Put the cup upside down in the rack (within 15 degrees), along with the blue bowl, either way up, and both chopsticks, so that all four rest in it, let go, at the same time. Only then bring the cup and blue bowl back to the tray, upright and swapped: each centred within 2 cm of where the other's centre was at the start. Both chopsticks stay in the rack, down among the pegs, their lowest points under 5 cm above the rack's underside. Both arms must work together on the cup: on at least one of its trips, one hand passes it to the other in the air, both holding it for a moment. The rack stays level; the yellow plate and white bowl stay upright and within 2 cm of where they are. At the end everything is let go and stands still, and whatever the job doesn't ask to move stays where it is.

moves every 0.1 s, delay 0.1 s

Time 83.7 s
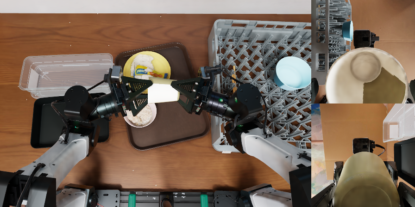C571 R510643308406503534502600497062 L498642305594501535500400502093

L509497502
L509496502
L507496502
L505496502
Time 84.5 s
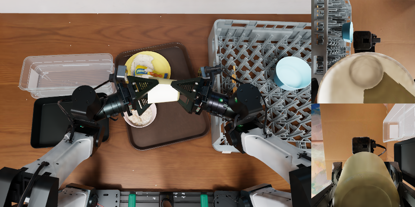C571 R510643308406503534502600497062 L502642306593501536500400502083

L501496500500500499460
L501497500500500499460
L501497500500500499460
L501497500
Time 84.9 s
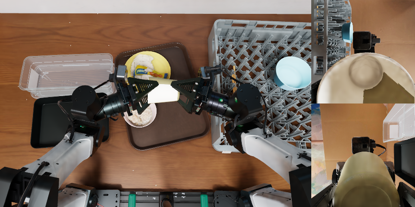C571 R510643308406503534502600497062 L502642306593501536500400502073

L501497500
L501497499
L501497499
L501498500
L501498499
L501498499
L501498499
L501498499
L501498499
L500498499
L500498499
L500498499
R499500500499500499532 L500498499
R499500500499500499532 L500498499
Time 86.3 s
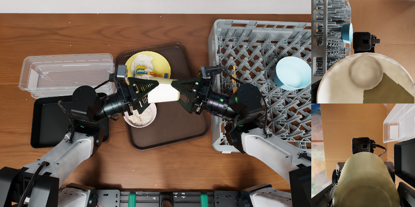C571 R510643308406502535502600498065 L502642306593500537500400502073

R499500499500500500526
R500495500 L497504501
R501496501 L497505501503499503490
R501498501 L497505501503499503490
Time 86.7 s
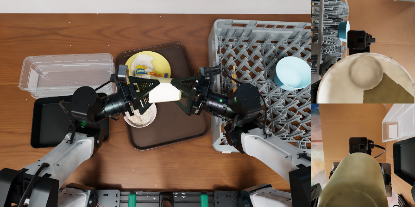C571 R510644307406503534502600497093 L503640306593499536497400505073

R506498501 L497503501504499502490
R511498501 L498501501503500501490
R523498501500500499500 L499502500
R533498500501499498500 L499502500
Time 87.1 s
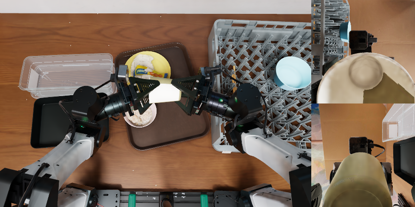C571 R510644307406503534502600497093 L503641306593500536499400503073

R541498499503497495500 L500503501501500502490
R542498497505494492500 L501504502500501503490
R531493496508493494500 L501503502500501503490
R529483498517491490495 L504500504503503506490
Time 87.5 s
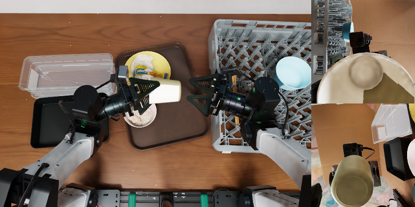C571 R524648309407512535508599488093 L503642306593502536501400503073

R532484500517489486495 L507501505505504509490
R537481505525487481492 L510501507509506514490
R537477511538484479495 L513500508512508517490
R539487514538483476493 L515500509516510520490
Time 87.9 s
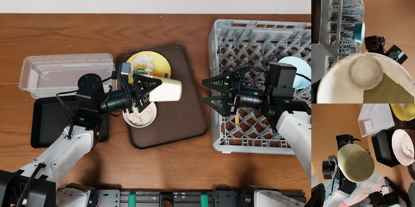C571 R533648308407525527519596478086 L503646308593512534511401507073

R543494515536483474495 L518501509518511521490
R547497517536482471493 L518506512519511523490
R548501518535482470495 L518511515517511524490
R546506517531483470494 L517513517517510524490
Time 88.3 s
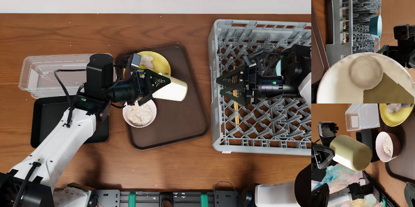C571 R546644310411541519542591501076 L508647311591533525535406497073

R544508513524484471500 L517513518517510524490
R543509511517486472493 L516515517515510525490
R544509510514488473495 L516517517514509525490
R545509510511489474493 L515517517514509525490
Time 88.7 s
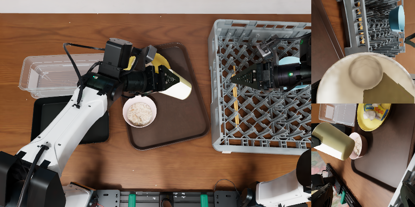C571 R557645314421558517561575526069 L512649314584550520554417484073

R546508509510490474495 L514518517513509525490
R546509509509490475493 L514519518512509526490
R546508508508491475500 L514520518511508526490
R546508507507491475494 L513520517510508526490
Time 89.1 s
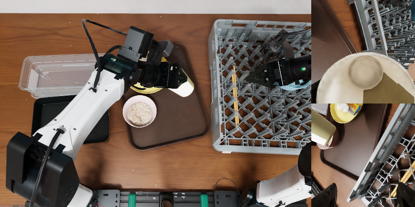C571 R570646317437575518574552542061 L517653318571568518570435470073

R546507507506491475500 L512520517510508526490
R546507507506491475493 L512519517510508526490
R547507508506492475495 L512520517510508527490
R547507507506492475493 L511521517510507527490
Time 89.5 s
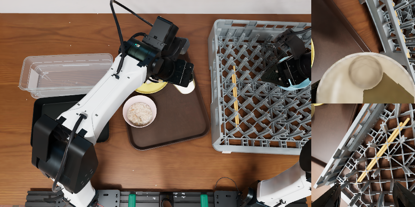C571 R584648319458588521580525555052 L522657323551584519581460456073

R548506509507492474495 L511522517510507526490
R536504505504495482500 L505518512507504519490
R532504503503495484500 L503522510506503517490
R530504503504496485500 L502524509505502515490
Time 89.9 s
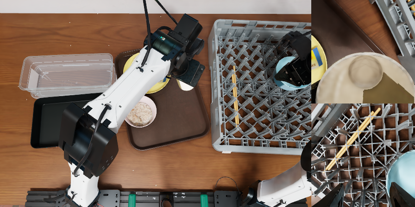C571 R595650322477594525578503563047 L525661327534591523583482447073

R528504503504496486500 L504526507504502514490
R523506498501498489494 L504527503502502512490
R518504496501498491494 L503524502501501509490
R515503496502499493500 L502521501501501507490
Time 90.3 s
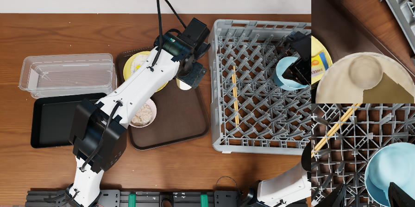C571 R602652325487595528574491566044 L526666329526593526583492444073

R513501495502500494500 L503520501501500506490
R511497495502500496500 L503518500500500506490
R509496495502501496500 L502522497499500505490
R508498496502501497500 L502523497498500505490
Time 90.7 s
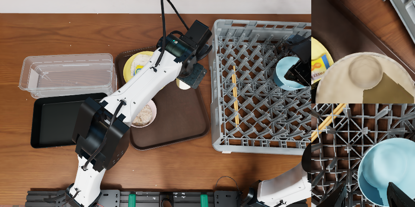C571 R604654325492596528572486568041 L526668330523593527582496443073

R507499496502501497500 L501522497498500504490
R507498496 L500524495497500505490
R506497495 L500523494497499505490
R505495496 L499523494497499505490
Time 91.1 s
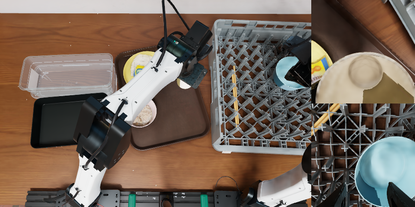C571 R606655325494596529570484569041 L527669331523593528582497443073

R505495496 L499522494497499504490
R505494496 L499521493497499504490
R505494496 L499520493497499504490
R504495497 L500518493497499504490
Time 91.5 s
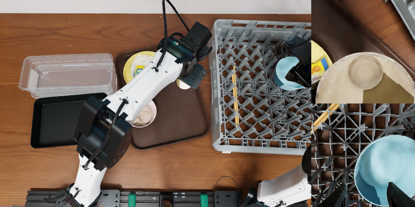C571 R606655325494595529571483569041 L527670331523593528582497443073

R502498498 L500515495498499504490
L500511497498499502490
L499506499
L499502500
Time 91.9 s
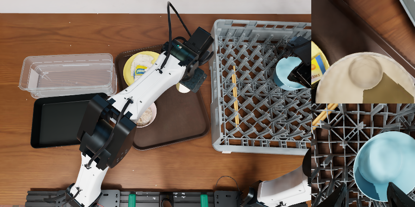C571 R607654324495595530571482568041 L527674329520594526582499442073

hold
hold
hold
hold
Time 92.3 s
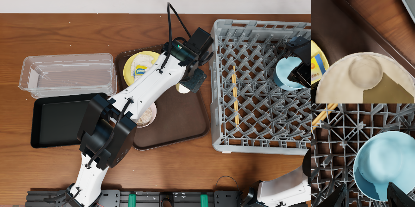C571 R607654324495595530571482568041 L527675329520595526582499443073

R499503500 L499501500
R498506499 L499502500
R497512498 L498505499
R496516498 L498506500
R495522498 L498508500
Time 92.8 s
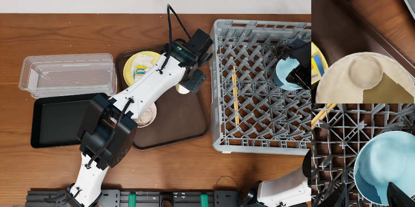C571 R607657324495595531571482568041 L527676329520595526582498443073

R495524498500500500500 L498507500
R495519497 L499505500
R496515498 L498505500
R497511500501501500500 L499503502
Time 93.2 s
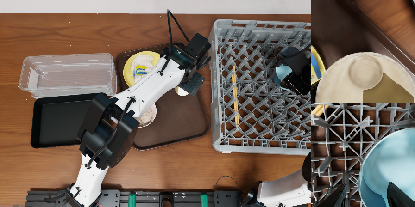C571 R607665323496595531571481568041 L526680329520595526582498443073

R497510501 L499504501
R497509500501501500500 L499504501
R497505500 L499503501
R497505500 L499502501
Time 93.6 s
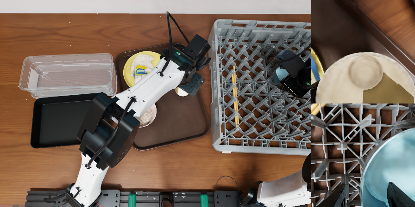C571 R607669323496595532571480567041 L526681329520594526582498443073

R498505501 L500503502
R498506502 L500504502
R498506502 L499504502
R498505502 L499504501
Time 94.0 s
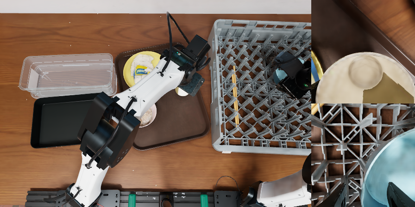C571 R607670323497594533571479567041 L527682329520594526582498443073

R497504501 L499502501
R497504501 L499502501
R497504501 L499502501
R497504501 L499502501
R497503501
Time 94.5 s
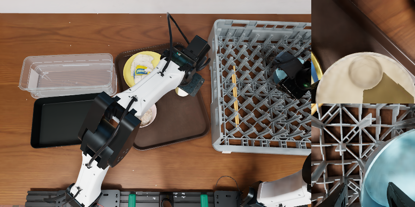C571 R607671323497594533572479567041 L527682329520594526582498443073

R497503501
R497503501
R498503501
R498503500
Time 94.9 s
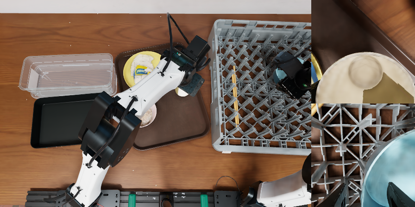C571 R607671324497594533572479566041 L527682329520594526582498443073

R499503500
R499503500
R500503500
R500503500
R500503500
R500502500
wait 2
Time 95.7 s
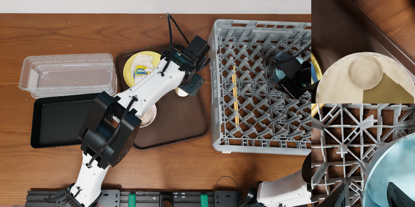C571 R606671324496594533572480566041 L527683329520594526582498443073

hold
hold
R500500500500499500460 L500499500500500500521
R500500500500500500460 L500499500500500500521
R500500500500499500484 L500499500500500500518
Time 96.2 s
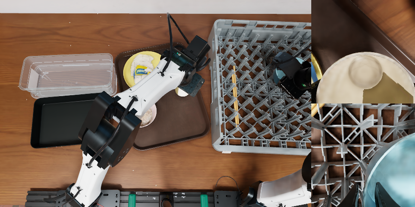C571 R606671324496594533572480566011 L527683329520594526582498443084

R500499500500500500495
R500499500501500500495
R500499500501500500495
R500497500 L500497501
R500495501 L501495501
R501488502 L502488502
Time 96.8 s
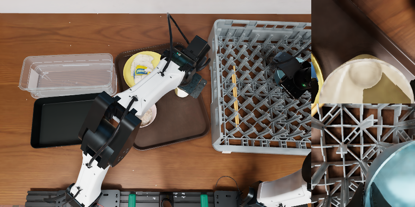C571 R606671324497594533572480566006 L527683329520594526582498443093

R501480503 L503481504
R498468505 L504468506
R495460508503500499495 L503460506503499499500
R483460503503500499495 L495456503505498498500
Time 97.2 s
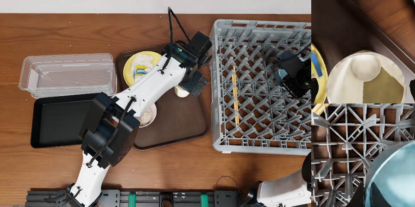C571 R605667322495595530572483567006 L526677329518595524582499443093

R473463498504500499495 L487455500507496497500
R466470492504501498495 L476456494508494496500
R464470488506502498495 L468453491510492495500
R463477483505503498495 L465457492511491495500
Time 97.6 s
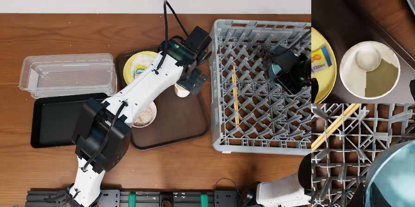C571 R597662322494596528570484570006 L524671327518595526583500444093

R463486480503504499495 L463466490511490496500
R463490480502504499495 L460473487511490497500
R464490481502505499495 L458476486510489497500
R476489487503505499495 L467479490508491498500
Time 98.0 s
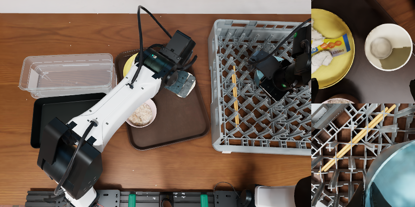C571 R582659316494596529569483571006 L512663323519591538588502452093

R476490487503505499495 L467479491509491497500
R473491485503505499495 L465481489510491497500
R465491482503504499495 L458479485510490497500
R475490487504505499495 L468479491509492497500
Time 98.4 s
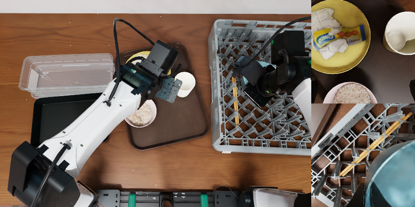C571 R571659311494596528569483571006 L502660319517587546591503460093

R476490487504506499495 L468479491509491497500
R474492485503506499495 L466483489509491497500
R467492483503505499495 L459483485510490497500
R477492487503505500495 L468482490509492497500
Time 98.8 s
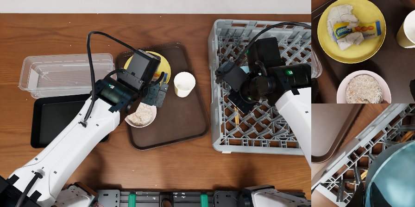C571 R559659307495596528568483571006 L492657315515583553594504467093

R478492486503506500495 L468483489509492497500
R475493484503506499495 L466485488509491497500
R467492481503505500495 L460484484510490497500
R479492486503506500495 L470484489509492497500
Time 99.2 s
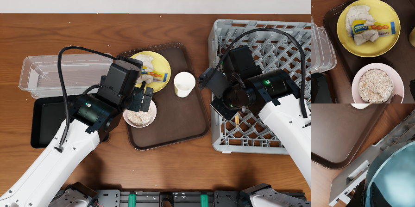C571 R548659302495596528568483572006 L482654311513578561597503475093

R480492487503507500495 L469485489509492498500
R476493486503506500495 L465488488509492498500
R468493484503505500495 L459486484510491497500
R479493490503506500495 L471486488508494498500
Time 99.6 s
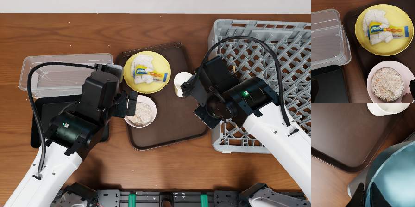C571 R537659296495596528568483572006 L471651307509573568599502485093

R481498494503507500495 L473487488508495499500
R479502496503506500495 L469490486508495499500
R475504494503505500495 L466490484508494498500
R477514496504505500495 L469487484509496498500
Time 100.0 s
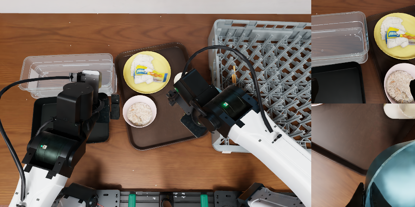C571 R530660292496596527569483571006 L461648304503567574600502495093

R481523497504505500495 L472490484508497498500
R492534498502505499495 L480493486506499499500
R500540499501504498495 L489495489504501499500
R504526501502504498495 L497498493502503499500
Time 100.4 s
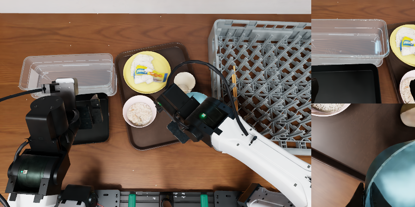C571 R522668290495596529569483570006 L449644300496560580600499505093

R504523501502503498495 L501501495501504500500
R502523503503502499495 L503501496501504500500
R504527503 L504501497501503500500
R505527501 L503499497
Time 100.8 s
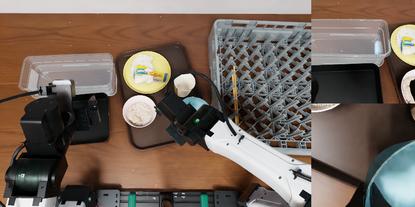C571 R522680290495595529571483568006 L448644299497559580600499505093

R504516502 L503499497
R504513503 L502498498
R503512504 L502500499
R504512504
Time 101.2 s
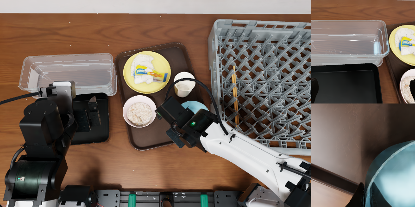C571 R522686289496596529571483568006 L449644298498558581600499503093

R505511504
R505508505
R505507506
R505505506
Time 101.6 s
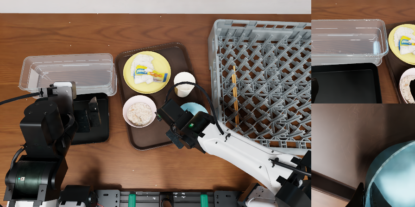C571 R522691289496596529571483568006 L449644298499559581600499502093

R505505507
R506505507
R506504507
R507502507
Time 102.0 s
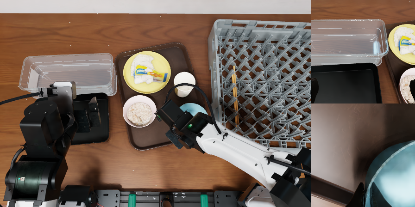C571 R522693290496596529571483569006 L449644298499558581600499502093

R505500506
R505500506
R505500505
R505500505
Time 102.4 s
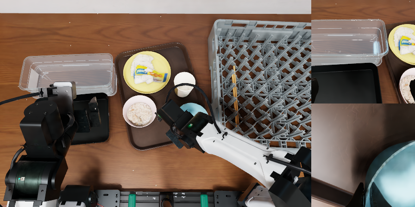C571 R523693290496596529571482568006 L449644298499558581600499502093

R505500504
R503500503
R502499502
hold
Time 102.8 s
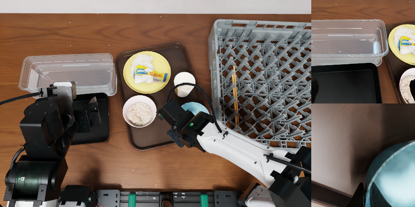C571 R524693291497595530571481568006 L449644298499558581600499502093

hold
hold
hold
R499500500500500501531
R499500500500500501531
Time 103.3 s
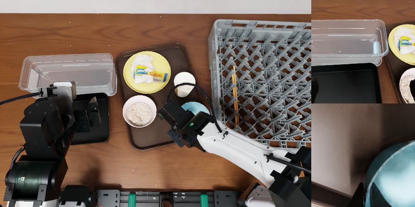C571 R524693291497595530571480568011 L449644298499558581600499502093

R500500500500500501520
hold
hold
hold
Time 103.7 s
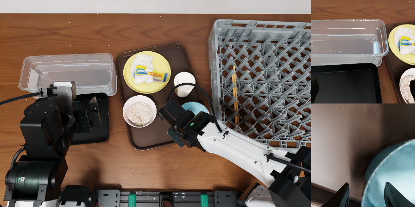C571 R524693291497595531571480568035 L449644298499558581600499502093

R498497500
R498494500
R497486501
R496478503
R497463507
R497451512503500504500
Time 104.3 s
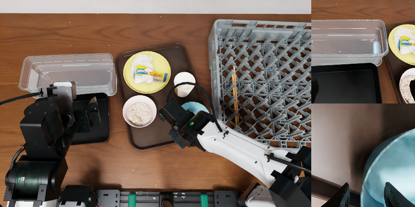C571 R526692290500596527570480568035 L449644298499558581600499502093

R507443512504500505500
R515440511504499505500
R528441509503499505500
R536443508503498504500
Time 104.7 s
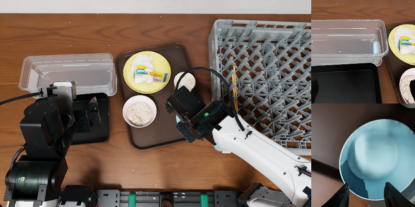C571 R532677292501596528572480566035 L449644298499558581600499502093

R542445507503497504500
R544446506504495504500
R543448506504494504500
R542449505503493503500
